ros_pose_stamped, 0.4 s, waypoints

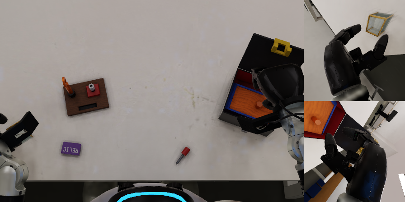R 283 -266 132, 19 -10 -98, 91 39 14, 27, tips 5 67 131, 3 103 127, -40 44 61. L 223 333 58, 15 -20 -97, -82 -57 -1, 58, tips -6 -52 133, -7 -119 135, -41 -42 56. Camera 0 -15 874, 34 0 -94, -2 -100 -1
right_pose: {position: {x: 0.2834, y: -0.2661, z: 0.1322}, orientation: {x: 0.552, y: 0.827, z: 0.013, w: 0.109}}
right_gripper: {position: 0.0272}
right_thumb: {thumb_x: 0.0047, thumb_y: 0.0666, thumb_z: 0.1310}
right_index: {index_x: 0.0030, index_y: 0.1027, index_z: 0.1267}
right_middle: {middle_x: -0.0402, middle_y: 0.0443, middle_z: 0.0609}
left_pose: {position: {x: 0.2231, y: 0.3333, z: 0.0584}, orientation: {x: 0.878, y: -0.462, z: 0.116, w: 0.054}}
left_gripper: {position: 0.0576}
left_thumb: {thumb_x: -0.0060, thumb_y: -0.0521, thumb_z: 0.1326}
left_index: {index_x: -0.0074, index_y: -0.1193, index_z: 0.1354}
left_middle: {middle_x: -0.0408, middle_y: -0.0419, middle_z: 0.0558}

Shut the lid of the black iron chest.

right_pose: {position: {x: 0.2949, y: -0.2429, z: 0.2087}, orientation: {x: 0.461, y: 0.853, z: 0.093, w: 0.225}}
right_gripper: {position: 0.0417}
right_thumb: {thumb_x: 0.0041, thumb_y: 0.0631, thumb_z: 0.1317}
right_index: {index_x: 0.0023, index_y: 0.1056, index_z: 0.1274}
left_gripper: {position: 0.0538}
left_thumb: {thumb_x: -0.0061, thumb_y: -0.0518, thumb_z: 0.1327}
left_index: {index_x: -0.0074, index_y: -0.1195, index_z: 0.1354}
